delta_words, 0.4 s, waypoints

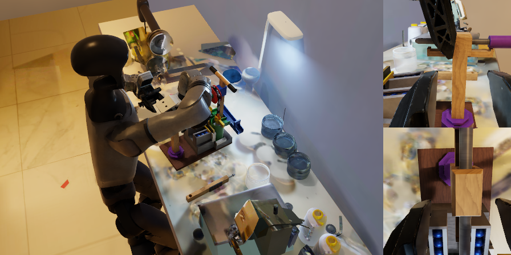R -40 881 797, -21 97 -12, -52 0 85, 49. L -103 882 873, 53 -10 -84, -85 0 -53, 36. Camera 1028, 0 75 67, 100 0 0

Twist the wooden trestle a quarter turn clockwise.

R left 5 down 15 near 4 tipnear 2 ccw 1 tipleft 3 close 15 L left 1 near 1 tipaway 0 open 1
